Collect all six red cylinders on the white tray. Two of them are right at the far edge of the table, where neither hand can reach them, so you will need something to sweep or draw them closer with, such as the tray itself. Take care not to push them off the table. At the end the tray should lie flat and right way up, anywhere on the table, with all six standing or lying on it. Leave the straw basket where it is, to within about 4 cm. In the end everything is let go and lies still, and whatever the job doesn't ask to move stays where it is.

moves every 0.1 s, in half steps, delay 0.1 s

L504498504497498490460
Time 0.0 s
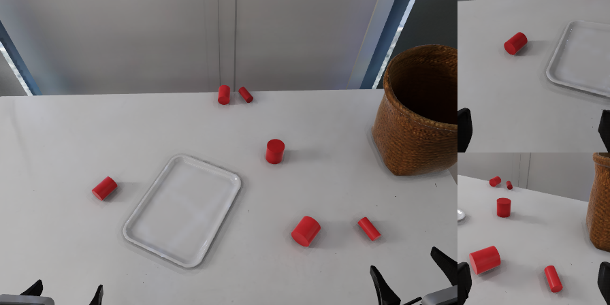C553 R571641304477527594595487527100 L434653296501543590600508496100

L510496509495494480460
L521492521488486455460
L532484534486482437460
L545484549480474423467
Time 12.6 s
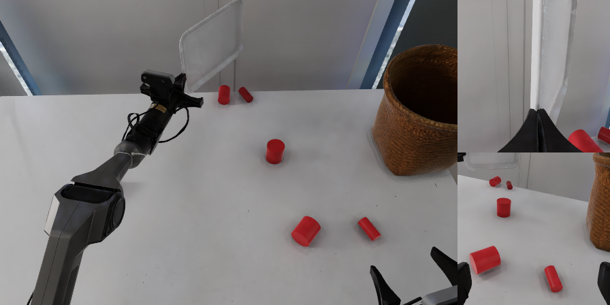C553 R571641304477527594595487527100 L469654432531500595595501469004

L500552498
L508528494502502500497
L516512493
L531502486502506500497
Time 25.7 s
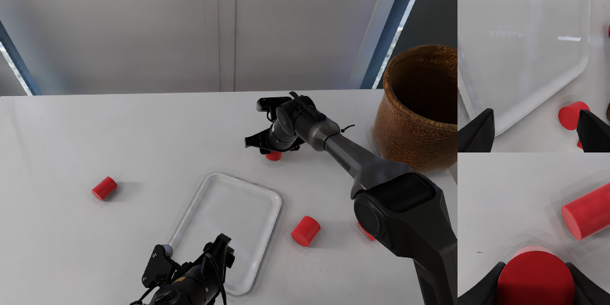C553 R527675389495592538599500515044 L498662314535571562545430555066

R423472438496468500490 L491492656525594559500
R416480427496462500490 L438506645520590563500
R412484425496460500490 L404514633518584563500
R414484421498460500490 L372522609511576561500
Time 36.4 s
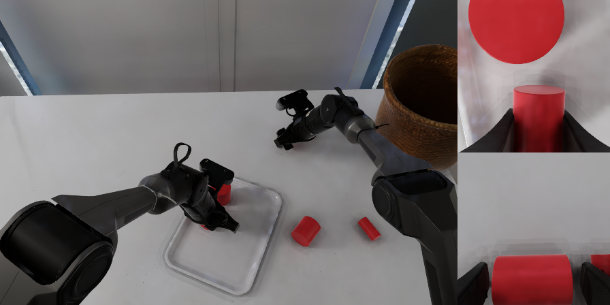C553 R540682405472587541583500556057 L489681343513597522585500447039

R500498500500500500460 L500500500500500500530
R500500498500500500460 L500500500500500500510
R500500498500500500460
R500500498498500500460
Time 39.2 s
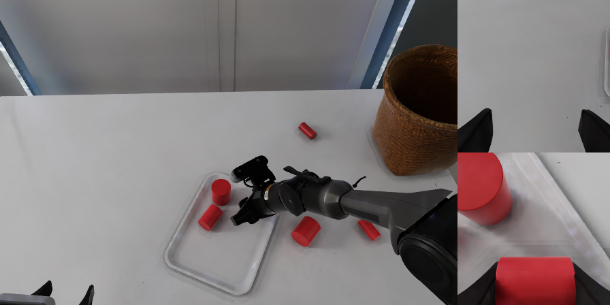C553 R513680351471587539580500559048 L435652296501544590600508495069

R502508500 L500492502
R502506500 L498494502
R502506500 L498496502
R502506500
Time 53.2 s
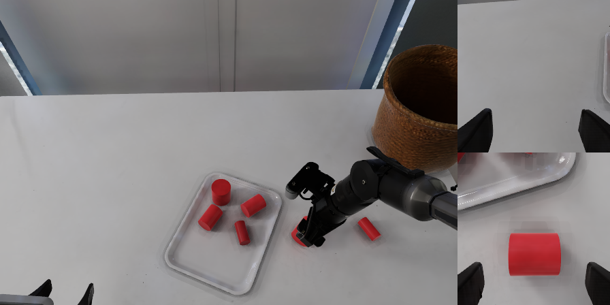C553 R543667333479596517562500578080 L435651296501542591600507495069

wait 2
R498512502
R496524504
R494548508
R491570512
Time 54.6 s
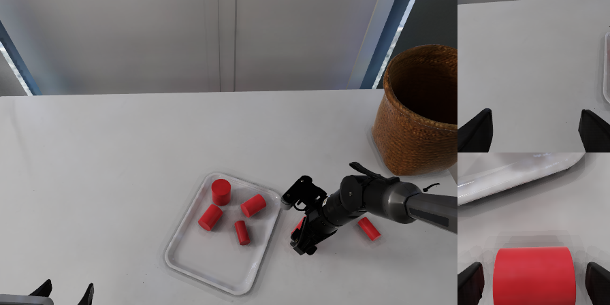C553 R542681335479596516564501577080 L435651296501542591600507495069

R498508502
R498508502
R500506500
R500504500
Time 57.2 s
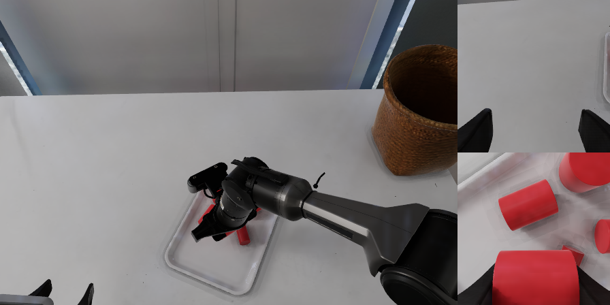C553 R492669330486597519584501554048 L435651296501542591600507495069

R426526468506526502490
R459546484504518502490
R484550499502508500490
R492544506
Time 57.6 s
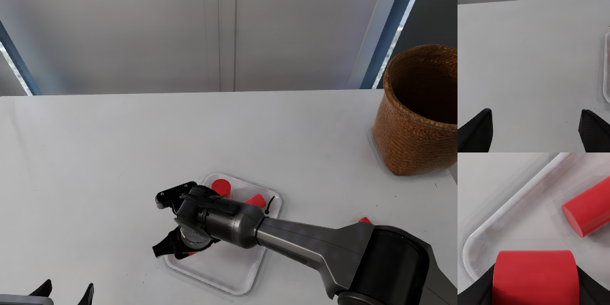C553 R482676325489597522590500544048 L435651296501542591600507495069

R496528504
R498516502
R498506504
R500498504
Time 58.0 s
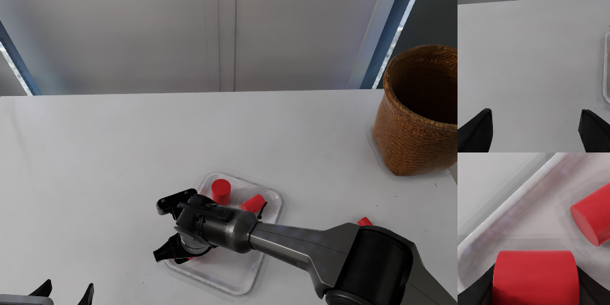C553 R482681325489597522590500544048 L435651296501542591600507495069

R500496504
R500496502
R500496502
R500494504
R500494502
R500496502
R500496502
R498494502
R498496500
R498496500
R498496500
R500496500502500502517
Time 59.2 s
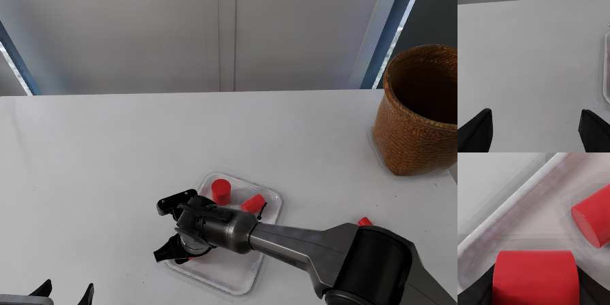C553 R482681325489597523590500544048 L435651296501542591600507495069

R500496502502500502517
R500498502500500502514
hold
R500504498
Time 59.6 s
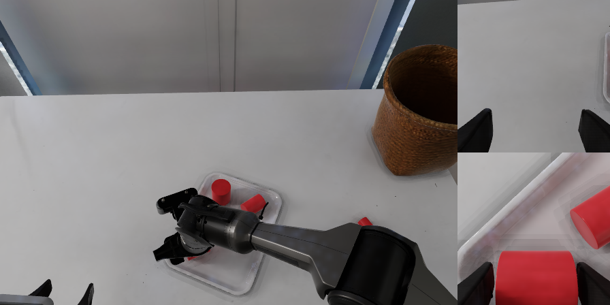C553 R482680325488596524590500544064 L435651296501542591600507495069

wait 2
R502486496
R502468496
R506430492
R511396491
R533394510498498498500
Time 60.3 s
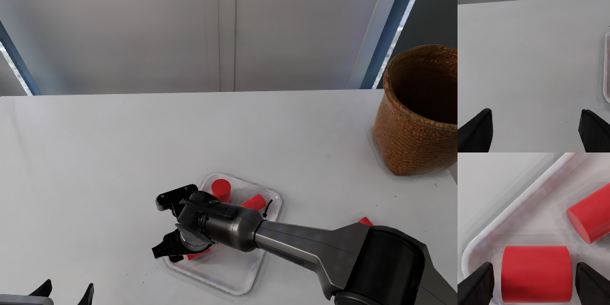C553 R482674325487596524590501544064 L435651296501542591600507495069

R557408527496496496500
R599452556494496496500
R632482578494494494500
R656506577492494496500
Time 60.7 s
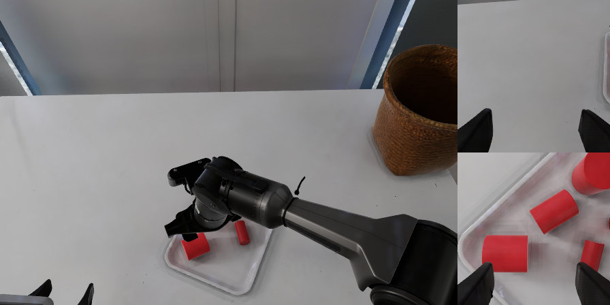C553 R495660332489597521589501545064 L435651296501542591600507495069

R664516573494492498500
R665516557496492502500
R666514547498492504500
R668514532500494504500
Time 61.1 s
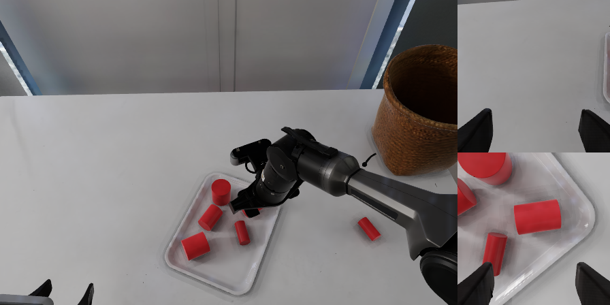C553 R524663343489598517588501547064 L435651296501542591600507495069

R671514520502494504500
R672516502504496504500
R673516488506496502500
R664518471508498502500
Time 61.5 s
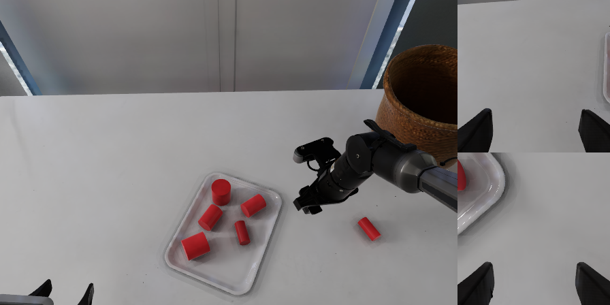C553 R554666343487598518588503548064 L435651296501542591600507495069

R654518461510500501500
R616514464510500501500
R582512471508500498500
R543506484
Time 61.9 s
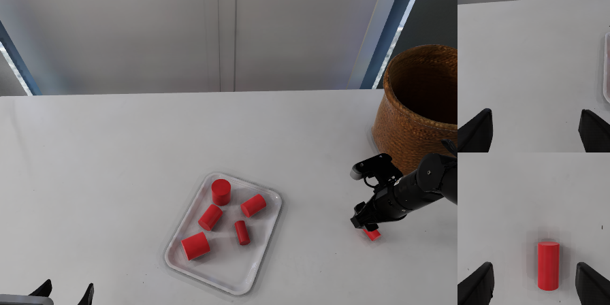C553 R576668337487597522588501547064 L435651296501542591600507495069

R518502495
R506500500
R502498500
hold
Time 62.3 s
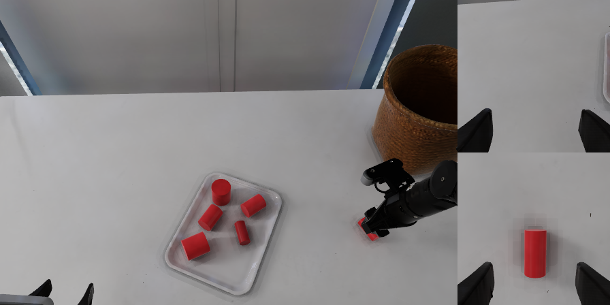C553 R578669336487596523588500548064 L435651296501542591600507495069

hold
hold
hold
hold
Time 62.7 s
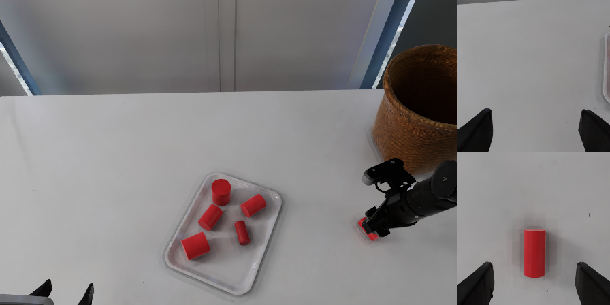C553 R578668336487596523588500547064 L435651296501542591600507495069

hold
R498512504500500500491
R498524506500500502491
R495548510500502500495
R495570510
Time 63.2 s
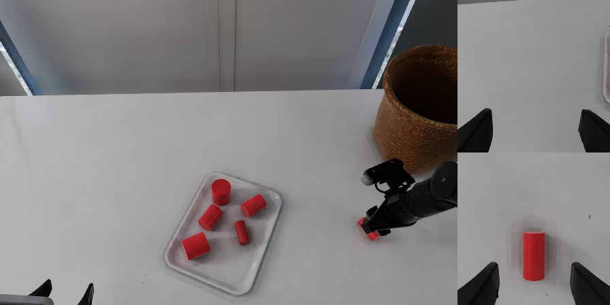C553 R578671337487596524588501547056 L435651296501542591600507495069

R496570508
R496562504
R494544502
R494532500498498498500
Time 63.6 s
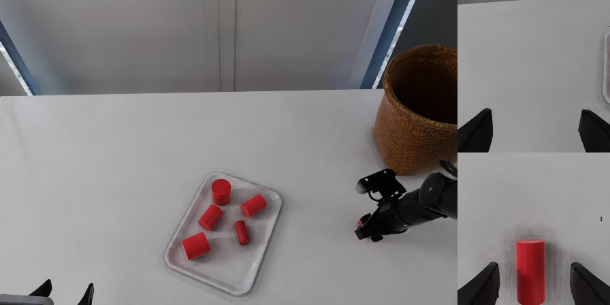C553 R579681338487596524589500545056 L435651296501542591600507495069

R494518500
R494512498
R496510498
R496510498
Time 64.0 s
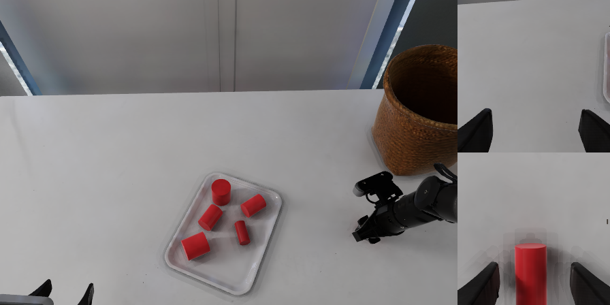C553 R578682338488596525589500546056 L435651296501542591600507495069

R496508496
R496508498
R498506498
R498504498
hold
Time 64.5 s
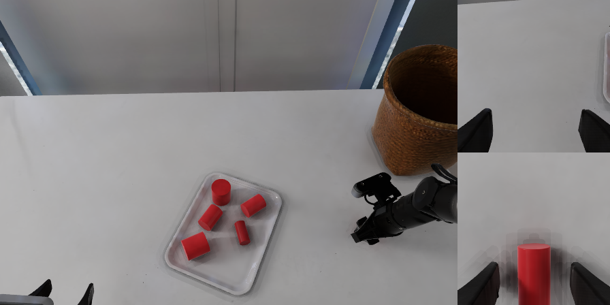C553 R578683338488596523589500546056 L435651296501542591600507495069

hold
hold
hold
R500500500500500500460
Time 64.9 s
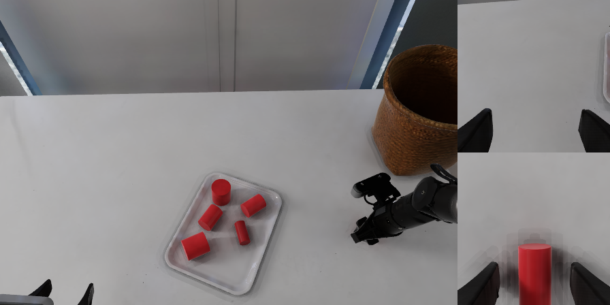C553 R578683338488596523589500546056 L435651296501542591600507495069

R500500500500500500460
R500500500500500500460
R500500500500500500477
R500500500500500500478
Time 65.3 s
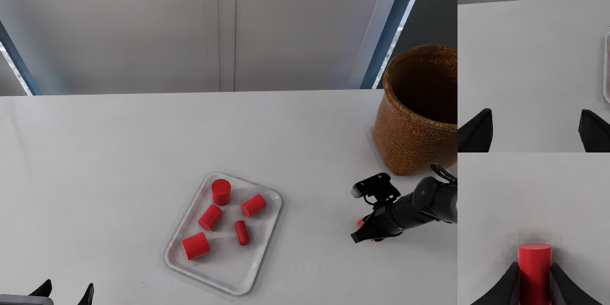C553 R578683338488596523589500546023 L435651296501542591600507495069

R500500500500500500478
R498486500
R494472500
R462454504500492502490
R429438512500486502490
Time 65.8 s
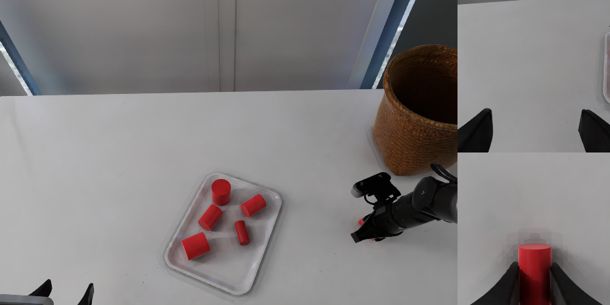C553 R577681338488597523588500547023 L435651296501542591600507495069

R381444513500478502490
R349456512500474502490
R332466497500472502490
R326470486498474502490
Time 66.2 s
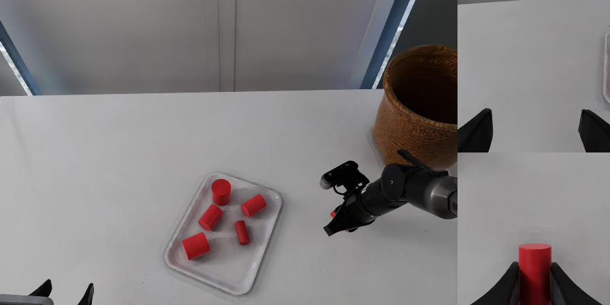C553 R557674339484596521581501558023 L435651296501542591600507495069

R330476466498474500490
R332478455498476500490
R339476439500476500490
R342476429500478500490
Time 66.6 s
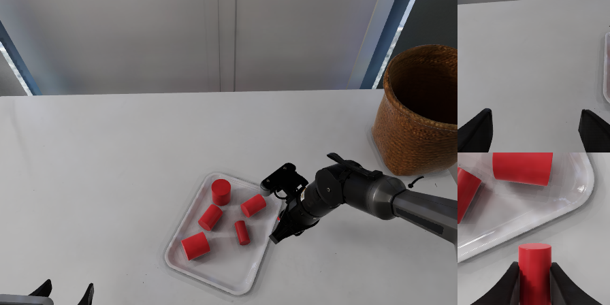C553 R524671332480596517569501572023 L435651296501542591600507495069

R360486424500480500490
R376498425500482500490
R417526445500488500490
R448548465500494500490
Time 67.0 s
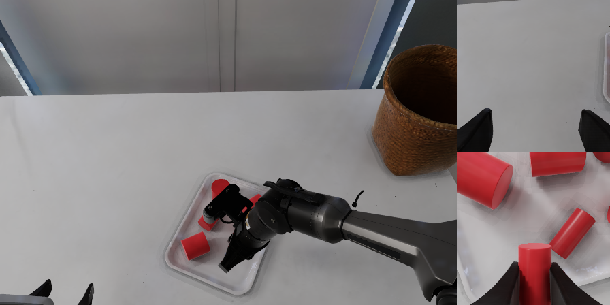C553 R503671319479597515560501580023 L435651296501542591600507495069

R475554489
R490552499
R498538502
R500524502
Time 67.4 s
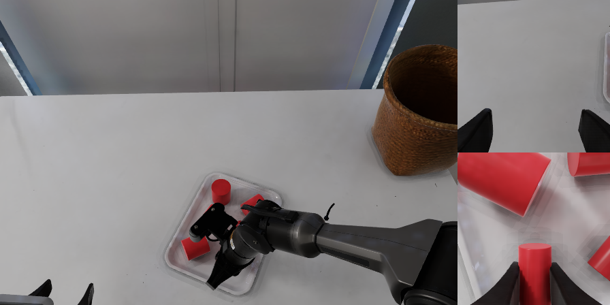C553 R500680317479597515560501580023 L435651296501542591600507495069

R498508502
hold
hold
hold
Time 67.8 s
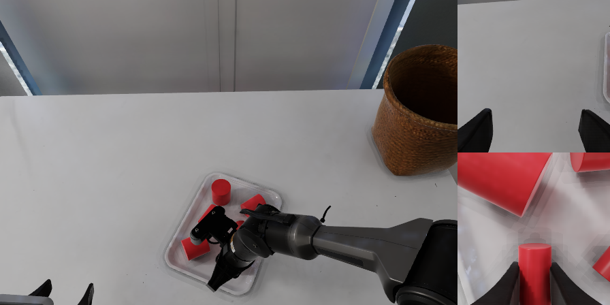C553 R500682318479597515560501580023 L435651296501542591600507495069

hold
R500498502502500500533
R502500502502500500533
R502498502500500500525
R500498500500500500506
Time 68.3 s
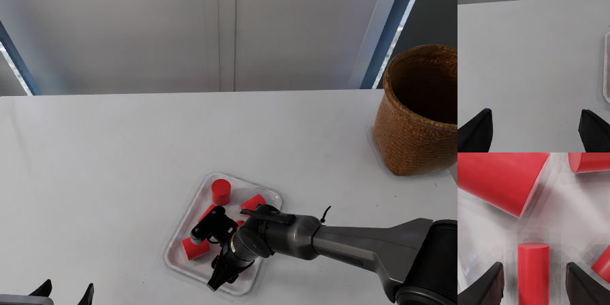C553 R500682318479596516560500580051 L435651296501542591600507495069

hold
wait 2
R500482500
R502468498
R516430501502502502500
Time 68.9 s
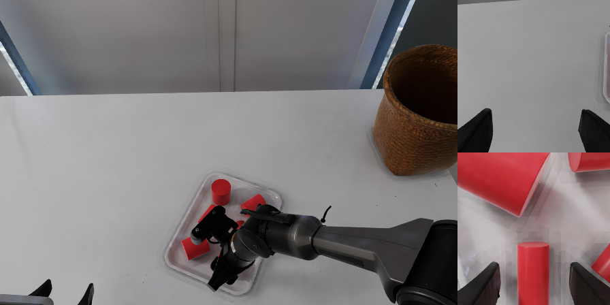C553 R501681318479597515560500580054 L435651296501542591600507495069

R526396505506504506500
R553374511513510513500
R581368519521516519500
R611378514527520522500
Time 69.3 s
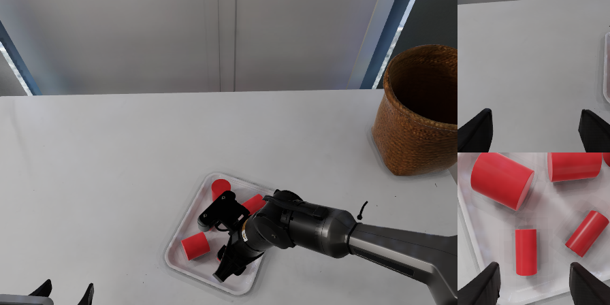C553 R507661319473593523563500578054 L435651296501542591600507495069

R626386509529524524500
R632398497535526526500
R637404490538528528500
R637424478543528526500
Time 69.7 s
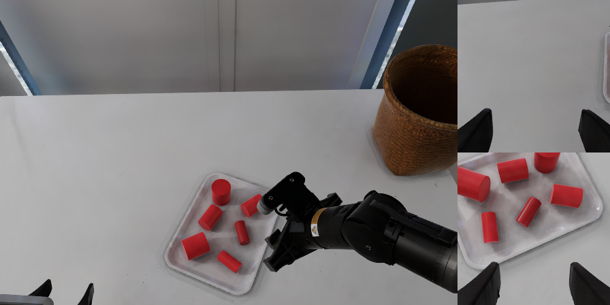C553 R529643318465583543574496568054 L435651296501542591600507495069

R636436468545528527500
R626460461547528525500
R619476457547530523500
R607498458547530519500
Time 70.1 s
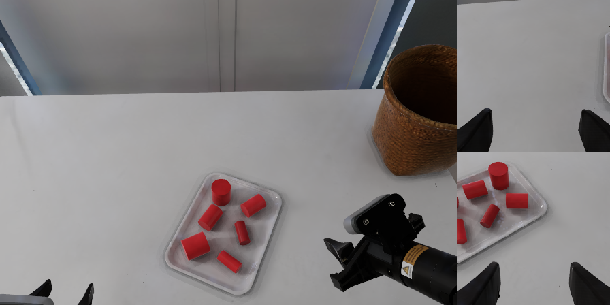C553 R549636312463566565583493555054 L435651296501542591600507495069

R598510459547530517500
R584520469547528515500
R571528476547528513500
R551522487538522508500
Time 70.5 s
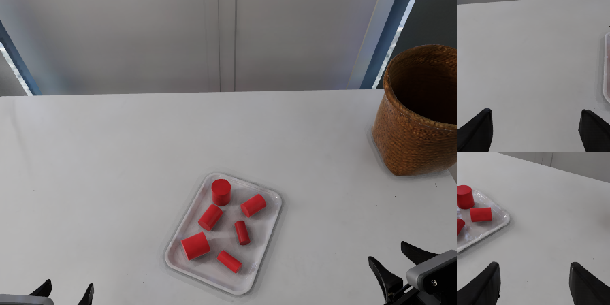C553 R567639304471539587593489535054 L435651296501542591600507495069

R532514496530516506500
R514502499518508503500
R504496500510502503500
R500494502
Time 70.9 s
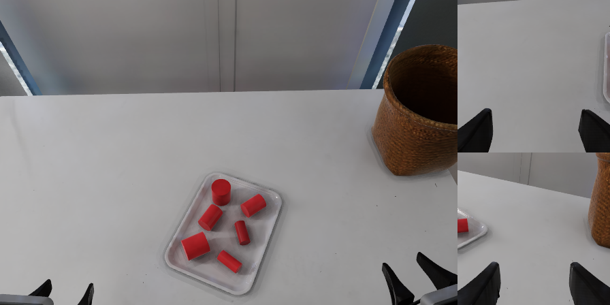C553 R571642304477528593595487528054 L435651296501542591600507495069

R500494502
R500494502
R500494502
R498496502
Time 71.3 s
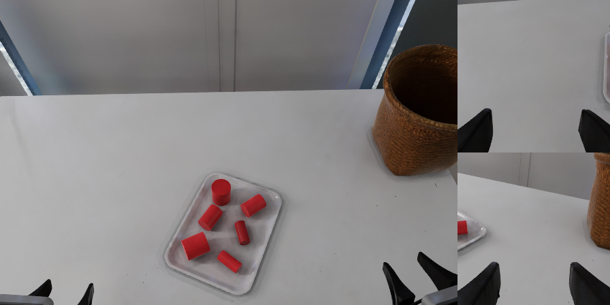C553 R571641304477527593595487527054 L435651296501542591600507495069

hold
hold
hold
hold
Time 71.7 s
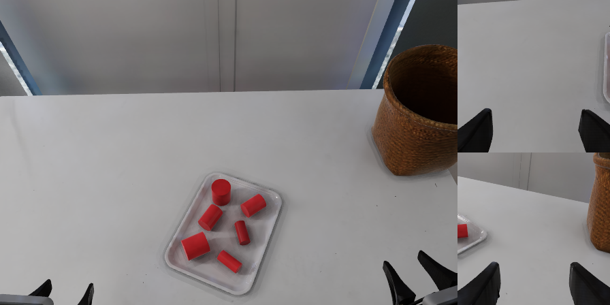C553 R571641304477526594595487527054 L435651296501542591600507495069

hold
hold
hold
hold
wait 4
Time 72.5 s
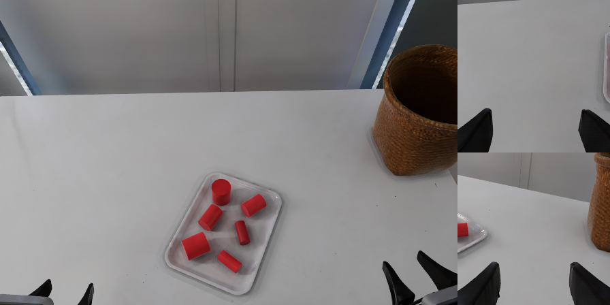C553 R571641304477527593595487528054 L435651296501542591600507495069

hold
hold
hold
hold
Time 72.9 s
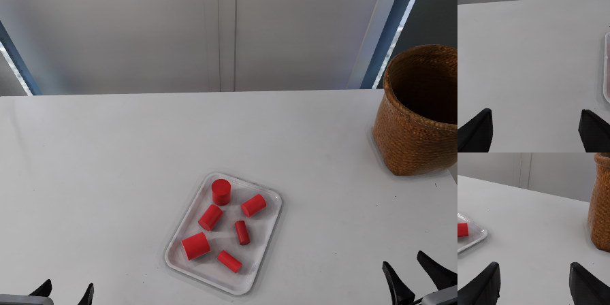C553 R571641304477527593595487528054 L434651296501542591600507495069

done
